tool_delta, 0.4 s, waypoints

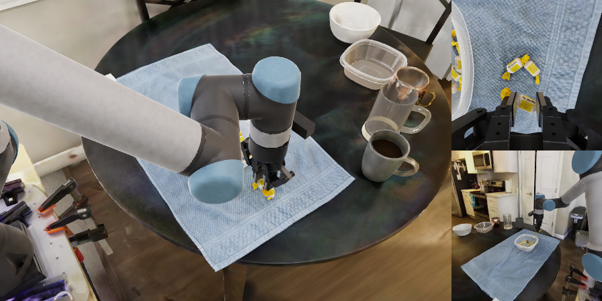R 80 678 455, 0 100 0, 68 0 -73, 21. Camera 768, 0 79 62, 100 0 0

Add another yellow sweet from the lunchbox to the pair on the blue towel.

R500500521500500500479
